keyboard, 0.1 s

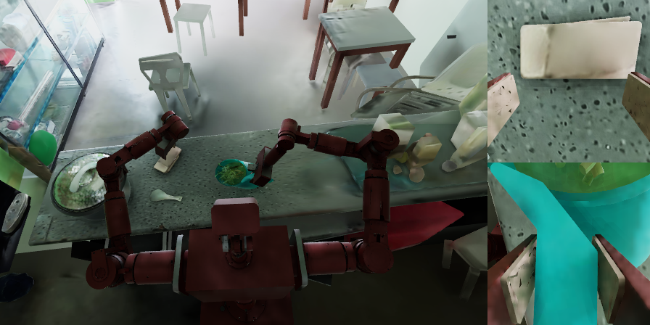R 20 966 554, -39 92 5, 16 1 99, 31. L -387 1008 728, -28 95 11, 41 1 91, 70. Camera 1124, -2 84 55, 100 2 0

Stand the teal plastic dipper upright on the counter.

R> a24 s5 q2 x31
